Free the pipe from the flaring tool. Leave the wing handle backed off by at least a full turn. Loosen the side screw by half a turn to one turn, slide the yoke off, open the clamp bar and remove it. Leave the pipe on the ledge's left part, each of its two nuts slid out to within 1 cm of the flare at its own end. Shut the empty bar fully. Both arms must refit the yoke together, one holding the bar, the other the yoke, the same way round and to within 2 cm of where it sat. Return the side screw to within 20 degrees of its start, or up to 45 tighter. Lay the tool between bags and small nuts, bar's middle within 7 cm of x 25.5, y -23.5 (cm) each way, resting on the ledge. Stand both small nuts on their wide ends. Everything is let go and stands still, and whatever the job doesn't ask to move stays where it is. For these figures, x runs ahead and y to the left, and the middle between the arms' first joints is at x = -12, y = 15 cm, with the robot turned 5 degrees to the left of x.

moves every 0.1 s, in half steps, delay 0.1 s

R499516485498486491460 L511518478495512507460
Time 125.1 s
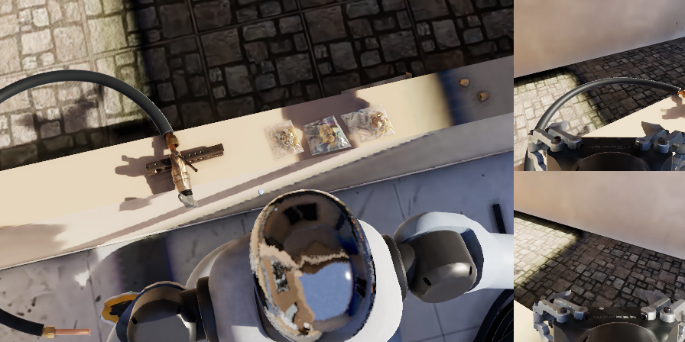C579 R628799390445558561574501567103e644785263 L359800294525560576596496471104e408767176

R498534471497472485460 L521534453489522516460
R499544465493468482460 L524542441486526518460
R501548465493468482462e526430501 L526542442486526518474e510442480
R501544465494468480474e528424501 L525542444486526518486e508430479
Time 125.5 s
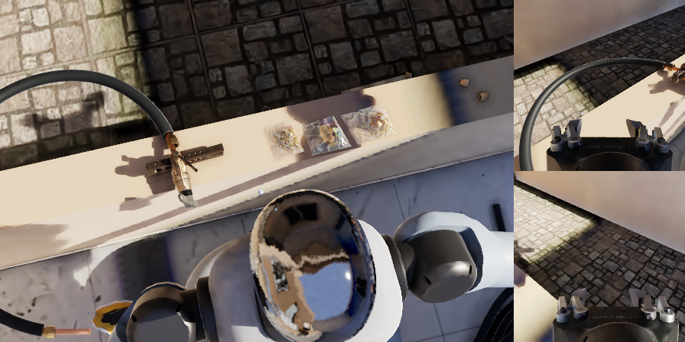C579 R626804384440564549560495580057e646780265 L363807286530568567590504457061e410764174

R503550462492470480485 L526546438484526517494
R501546464493468482500 L526544438484526517500
R501546465493468482500e513446517 L526542442486526518500e513444486
R501544465494468480500e511442514 L527540444488528518500e513432486
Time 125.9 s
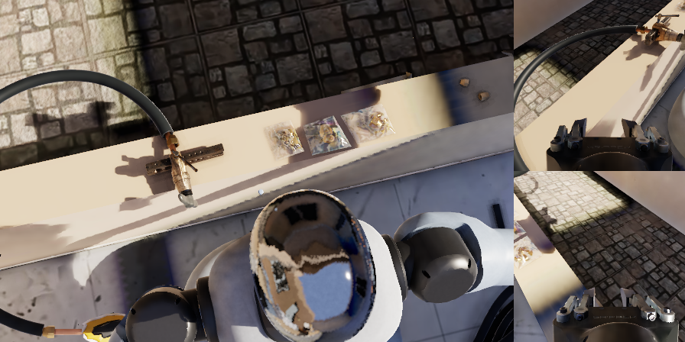C579 R626813377440573532538491592037e650768267 L368815274531578555579510440051e412754171

R501546462492468480500 L528544438484528517500
R499544461494468480500 L528544438484526517500
R499544463494468480500 L530542443486526518500e521458488
R497544465493466482500e504462521 L532542443486526518500e521456488
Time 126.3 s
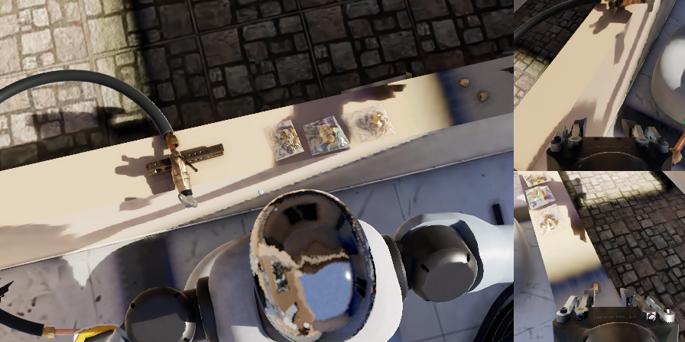C579 R626821370446582516515491598037e651760270 L372824263529586541564514425051e415745168

R496542467493466482500 L530544439484528517500
R498544471493468482500 L532542443487528516500
R499546475494466480500 L531542445487526516500
R500550482494466480500 L531542445487526516500
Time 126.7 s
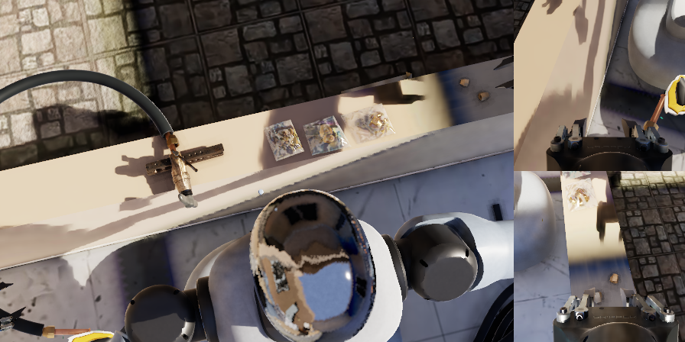C579 R625830364455589501490494599037e651753275 L377832251524593526546513412051e420740165

R498552487495466483500 L533540445489528516500
R500534490496480489500 L530540449489526516500
R502514492497496495500 L529536457489522514500
R500504498 L524526470492518509500
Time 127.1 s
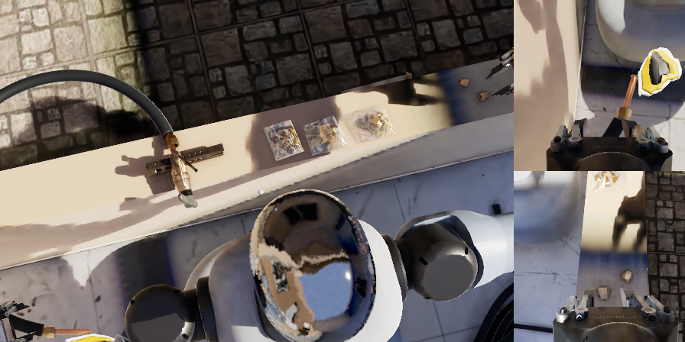C579 R625837362465593491472499596037e651748282 L382840240515598514528509404051e426739162

L518524479492518511500e518518489
L511526486491518513500e514522493
L513522494494516509500
L511516496497512506500
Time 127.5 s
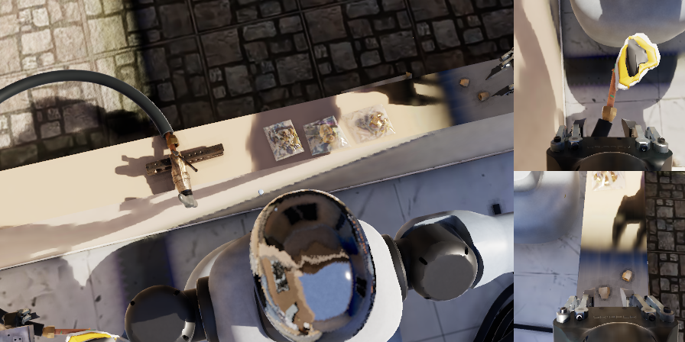C579 R625837362465593491472499596037e651748282 L384845235508600506515505401051e429741161

L507514497497512506500
L504514499495512507500
L506514501495510507500
L506512503497510506500
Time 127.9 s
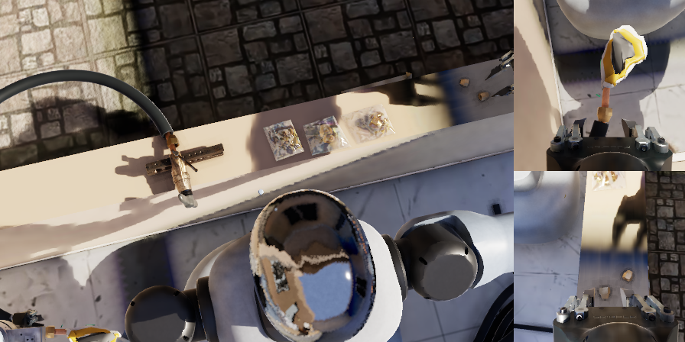C579 R625837362465593491472499596037e651748282 L385848234503600501506501400051e430742161

L506512503497512506500
L504512503497510506500
L505508505498506502500
L504502503
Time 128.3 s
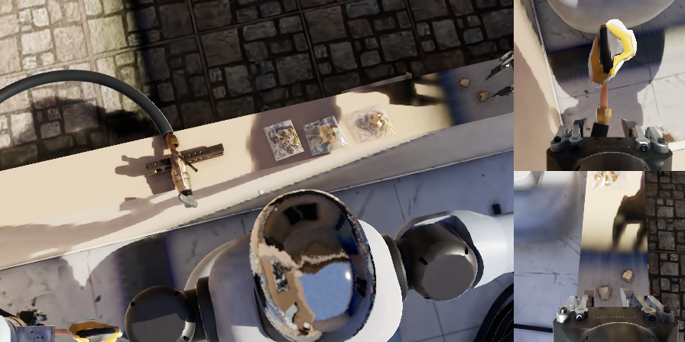C579 R625837362465593491472499596037e651748282 L385850234499600499500499400051e429742161

hold
hold
hold
R502518498 L500516500
R505532497 L500530498
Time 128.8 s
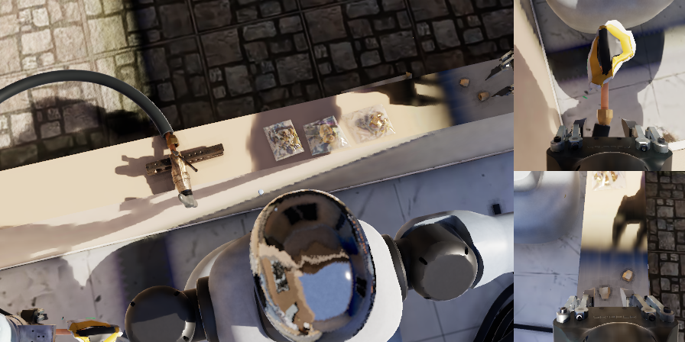C579 R625838362465593491473499596037e651748282 L385851234499600499499499400051e428743161

R505528495 L502526498
R502522498 L502520498
R502520500 L500520500
R503520496 L500520500
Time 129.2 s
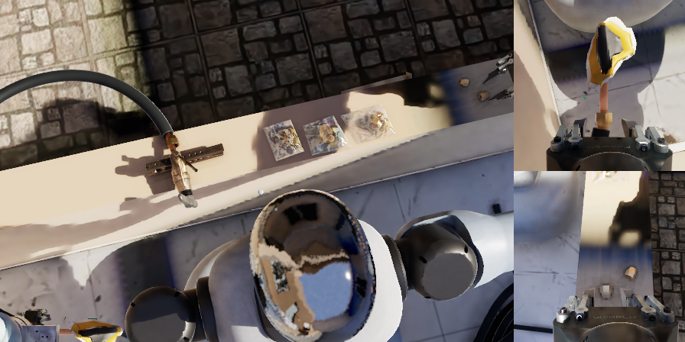C579 R625843362465593491473499596037e650747283 L386855234499600498499498400051e428744161

R502516498 L500516500
R500510500 L500508502
R498508500 L500508502
R498508500 L500510502
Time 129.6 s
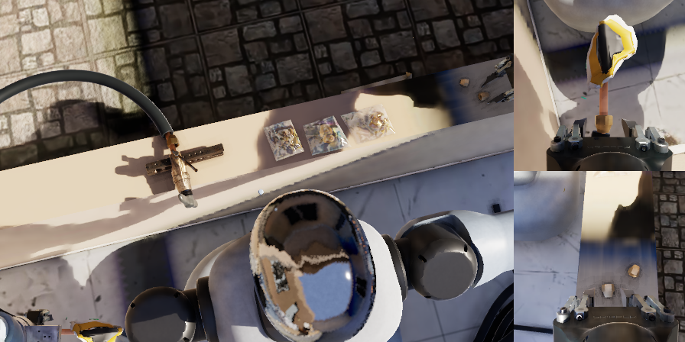C579 R626846361465593491473499596037e650747284 L386858234499600498499498400051e427745162

R496510499 L500512500
R496512499 L500512500
R496510499 L500510500
R498504500 L500506502
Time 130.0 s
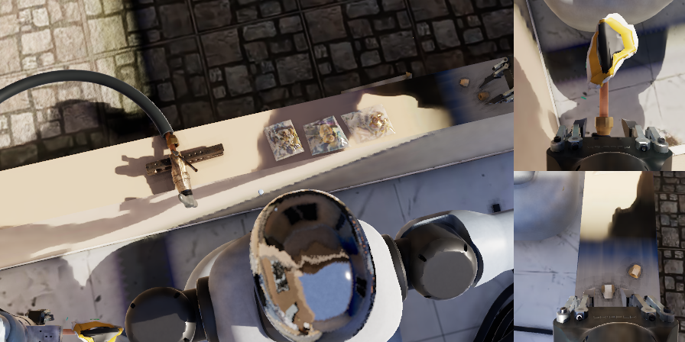C579 R625849361465593491473499596037e650746284 L386860234499600498499498400051e426746162

L498504502
hold
hold
hold
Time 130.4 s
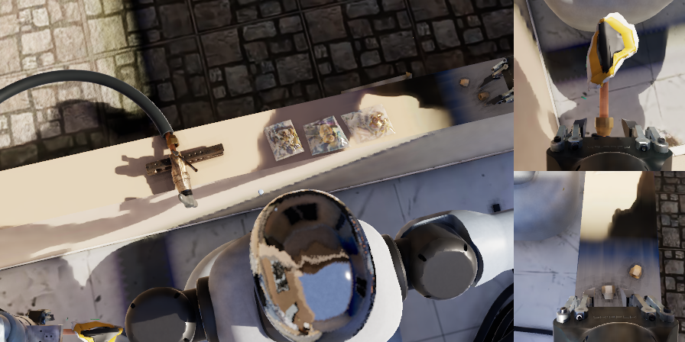C579 R625849361465593491473499596037e650746285 L386860234499600498499498400051e426746162

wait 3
R500500500500498500472 L500500500500500500468
R500500500500498500472 L500500500500500500468
R500500500500500500480 L500500500500500500477
R500502498500500500491 L500500500500500500493
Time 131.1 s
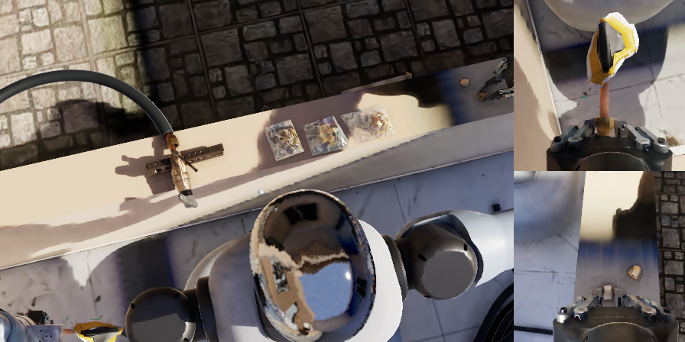C579 R625849361465593491472499596019e650746285 L386861234499600499499499400026e426746162

R500500500500500500491 L500500500500500500494
R500500500500500500491 L500500500500500500494
L500500500500500500494
R500488500502498498490 L516504499500500500504
R500474500503498494490 L535508499
R497472504513494484490 L547512499
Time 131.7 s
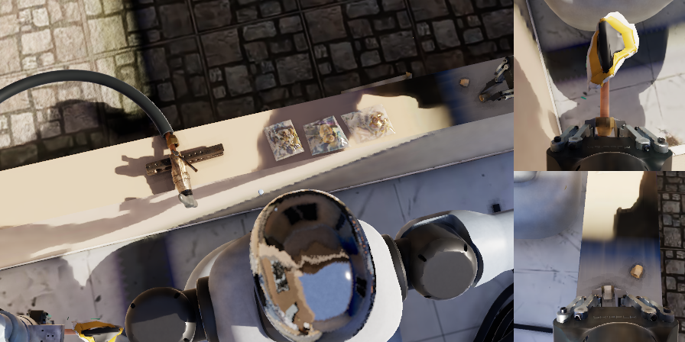C579 R626848360467594491472500596018e650747283 L387861234499600498499498400026e426746162

R496476509521488476490 L549512499
R487478504521484476490 L547512499
R487478502521484474490 L547512499
R490486500524484472490 L547512499
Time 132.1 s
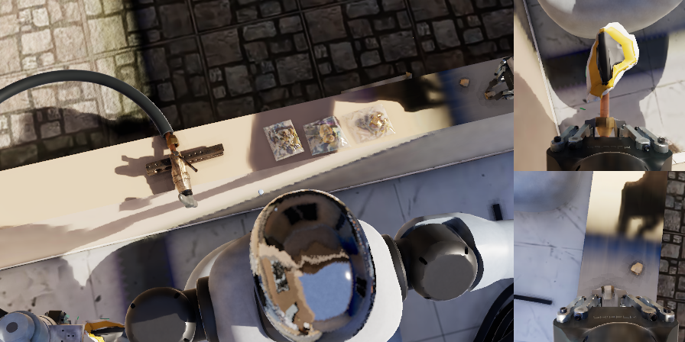C579 R627845361485599500464494593018e652754273 L395863234499600499499499400026e430747160

R490490500522484472490 L549512499
R488492500521486476490e501504465 L547510501
R490494500518486479490e502496470 L543510500
R495498495512490482490 L533508500
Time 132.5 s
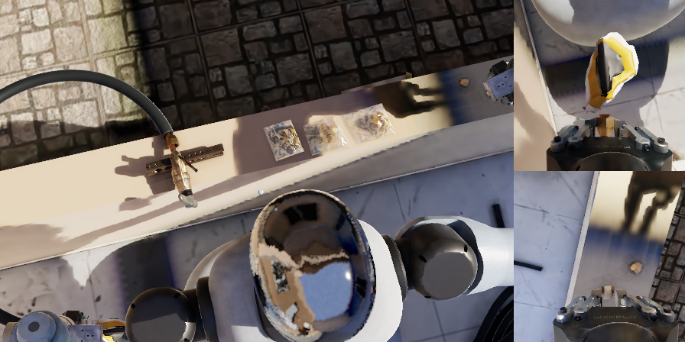C579 R628843361504599515454488588018e652758265 L403866234499600498499498400026e432747159

R496498497514490480490 L518504502
R498496498519488475490 L508500502
R493498493520486473490 L504500501
R492500490520484471490 L504500501
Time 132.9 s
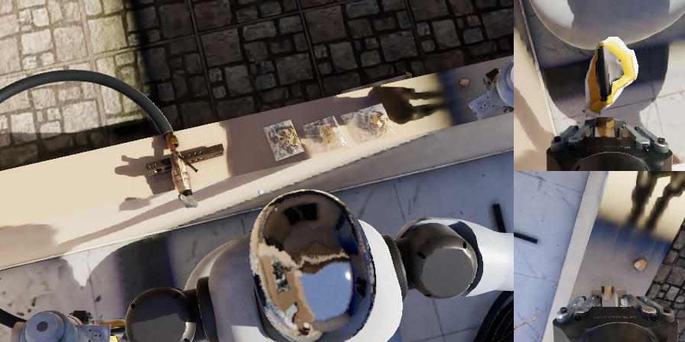C579 R629843361519594528445487583018e652758260 L406866234499600498499498400026e433747159

R492502490520484471490 L504500501
R492504488518486473490e501476486 L504500501
R492504490518486473490e503472496 L504500501
R494504491518484471490
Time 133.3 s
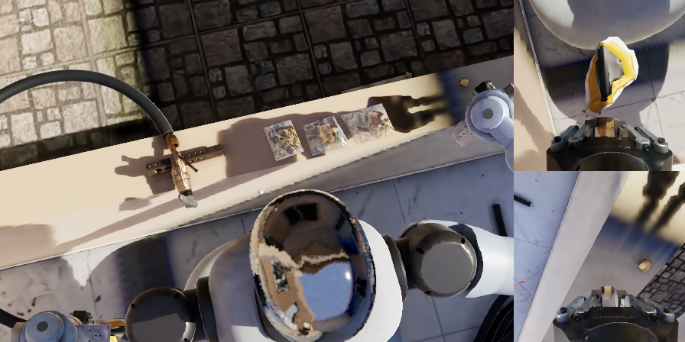C579 R630842360535583544435488575018e651756256 L406866234499600498499498400026e433747159

R492508490518484473490
R492510490518486473490
R496512491518486473490
R496516489518486473490
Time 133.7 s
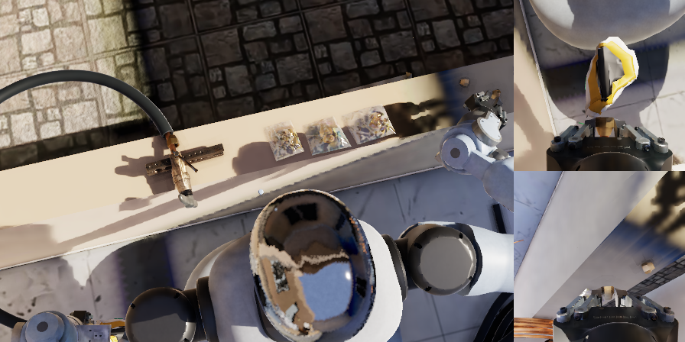C579 R630842360546566559426492567018e652751260 L406866234499600498499498400026e434747159

R498518489516488471490
R500520492516488471490
R499516496507490483490e494508552
R505508497501498494490
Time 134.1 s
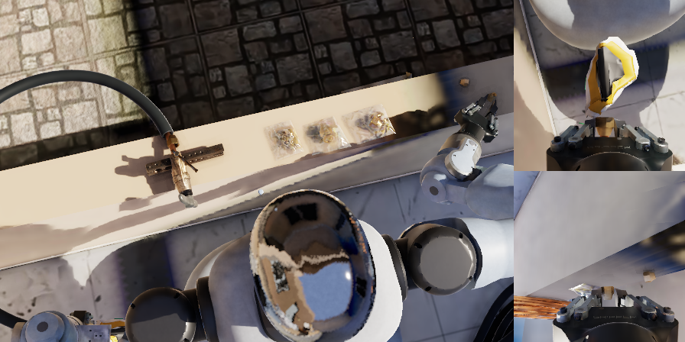C579 R629845359551549571419499559018e652748276 L406866234499600498499498400026e434747159

R501496506
R500496502
R500498502
hold
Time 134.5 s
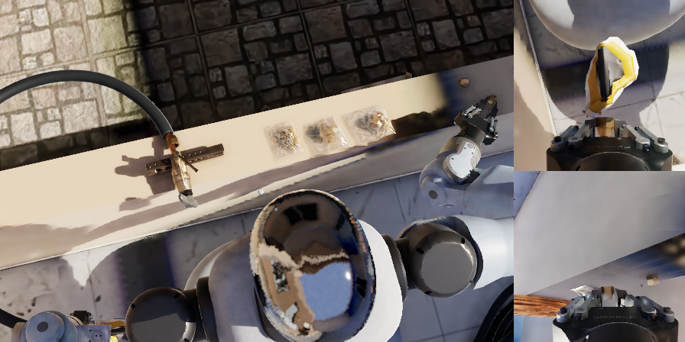C579 R630845359552548571419500559018e651749277 L406866234499600498499498400026e434747159

hold
hold
hold
R500506500
R500512500
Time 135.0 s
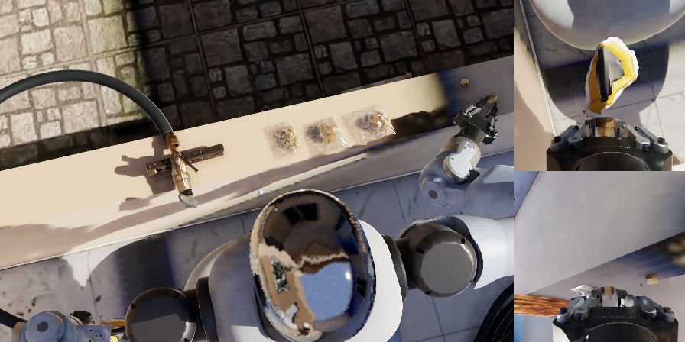C579 R630845359552548571419500559018e651750277 L406866234499600498499498400026e434747159

R502510502e502532468
R499508504e504542448
R500512500
R500510502
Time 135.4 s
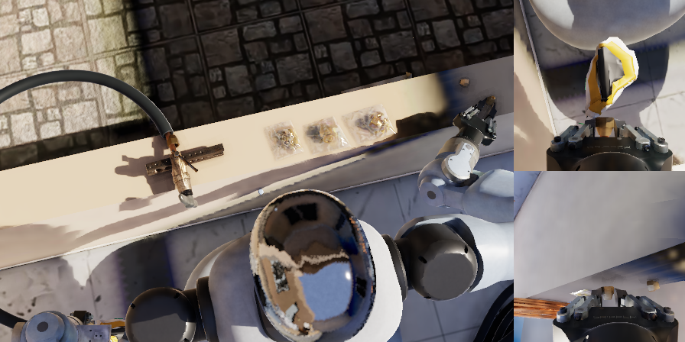C579 R630848359552548571419500559018e652755271 L406866234499600498499498400026e434747159

R502508502e498540449
R500508502e494548436
R502508498
R502506502
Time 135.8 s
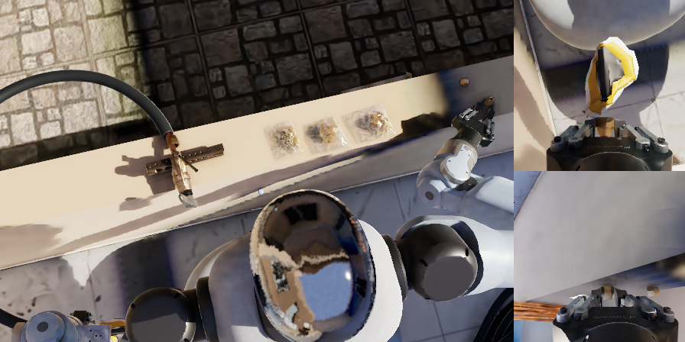C579 R630850359552548571419500559018e651762263 L406866234499600498499498400026e434747159

R502510500e489538453
R500500500
R500500500500500500490
hold
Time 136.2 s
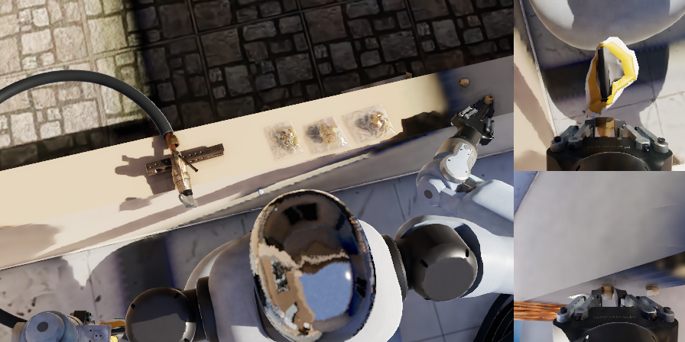C579 R630850360552547572419499559018e650767257 L406866234499600498499498400026e434747159

hold
hold
Re505488517
R500502500500500500519 L500500500500500500525
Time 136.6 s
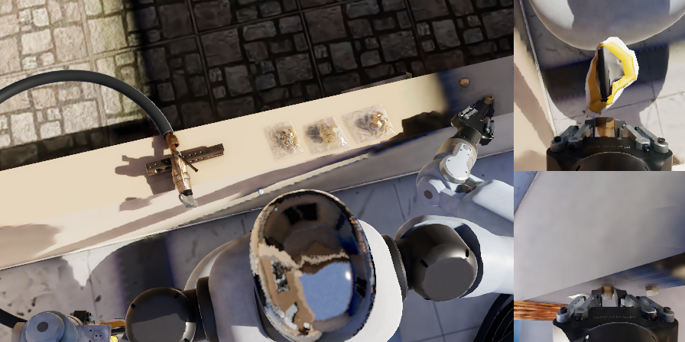C579 R629850360552547572419500558018e650767257 L406866234499600498499498400026e434747159

R500502500500500500519e498506489 L500500500500500500525
R500500498500500500515e497510485 L494500497500500502520
R502496502500500500505 L491500494500500502506
L495500495
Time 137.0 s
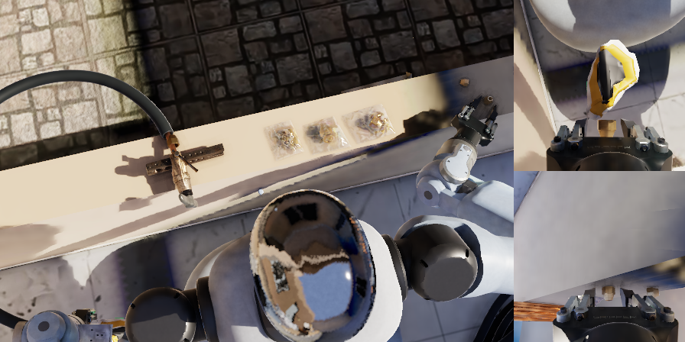C579 R630850359552547571419500558035e650767257 L407866235500600499499499400049e434747159

L494500497
L496500497
L496500497
R497480495 L488478498
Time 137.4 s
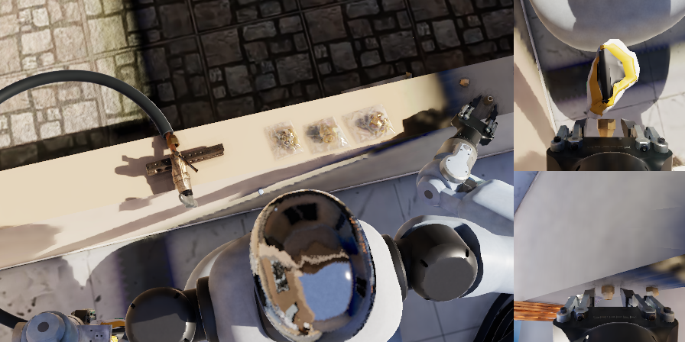C579 R630850360551547572419500558036e650766257 L407866234499600499499499400049e434747159

R492462490 L478456500
R488460498495504507500e494506466 L471446500
R491468506489510512500e492522470 L471446502
R493472523488518520500 L478448506498496500500
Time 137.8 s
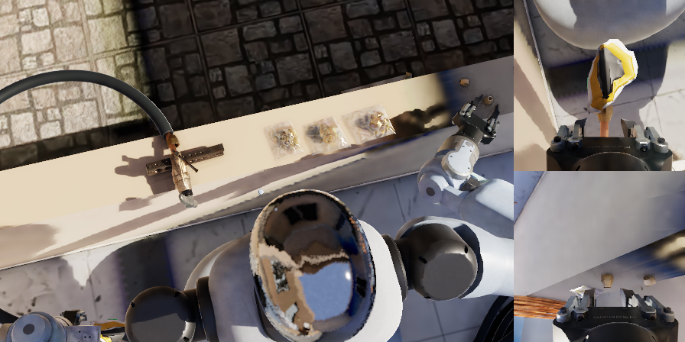C579 R628845358552551568420500560036e650765255 L403858234500600499499499400049e435744158

R491476537485520524500 L484450511499494496500e493500503
R491476545485520526500 L493462517496484487500e467502512
R495478546485520524500 L496472522494474480500
R499478545483522523500e508470583 L500476522492472478500
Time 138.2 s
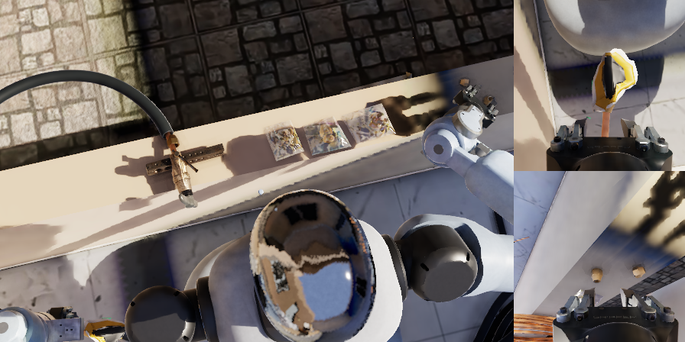C579 R626842363550569553430496572036e650768261 L402850236508600497509496400049e432742160

R500480543481522523500e509440591 L502478523492472478500
R505476538483522523500 L504478523492472478500e440476533
R508478534483522523500 L503478525492472478500e444470534
R507478528484526511500e467266634 L504480519492472478500
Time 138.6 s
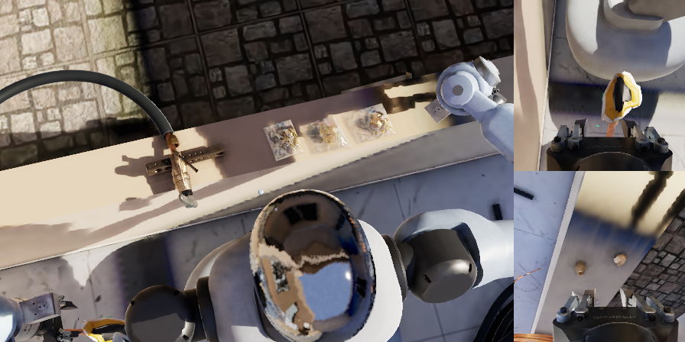C579 R624839369542584534443495582036e649756279 L404845241526596495529488405049e420741165

R513472527484528497500e443248654 L504480521492472478500
R517474520481530482500e410312658 L506480524492472478500
R509482518482530478500 L505478527492472476500e464488528
R507484507482530480500 L505478525492470476500e466484526
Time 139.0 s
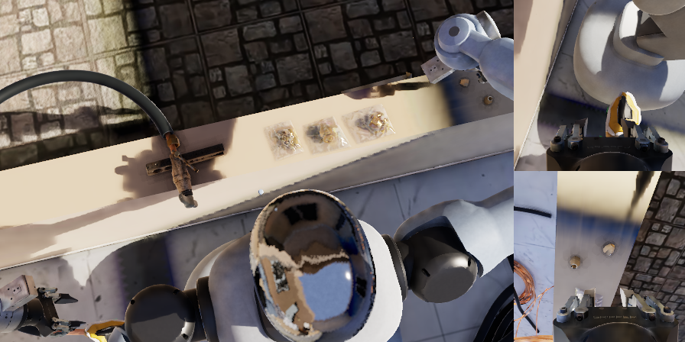C579 R625835373548586515461506592036e639723304 L406841245543590497544476414049e413740170

R504480509483530480500 L504480519490470478500
R504480511483530480500e403460589 L506480520492470478500
R502480509483530480500e396464585 L508480524492472476500
R508480510486532479500 L509480524492472476500
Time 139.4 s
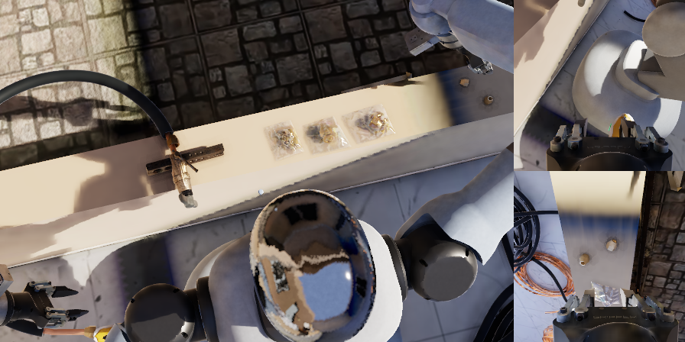C579 R624831373560580492483523596036e621715323 L408836249558582504557463427049e408738174

R507486504483532480500 L509482524492470476500
R497494504493530486500e422504552 L510480522492470476500
R491496506502526492500e436494536 L509480524492472476500e487494512
R489506502516522501500 L509480526492472476500e488494510
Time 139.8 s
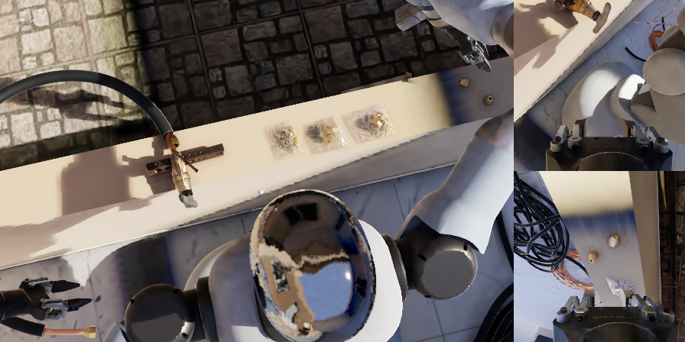C579 R623829373564572472507531595036e605713334 L411832254569571513563449442049e406739175

R480518496527520509500 L508482522491470476500
R468528488529518516500 L510482520491470476500
R469526490532514512500 L510482522492472476500
R479528484533516510500e431434486 L512480523492472476500
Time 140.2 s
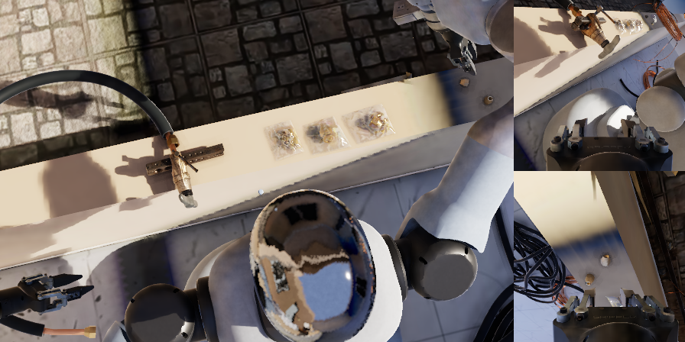C579 R616834373553582478519514597036e598705334 L413828259577559525564435459049e405739176

R478528477529516510500 L510480522492470476500
R489516486515508505500 L506490513495482485500
R498504489e467486502 L506490513494482487500e502486500
Re452486507 L508482522494474480500e504484499
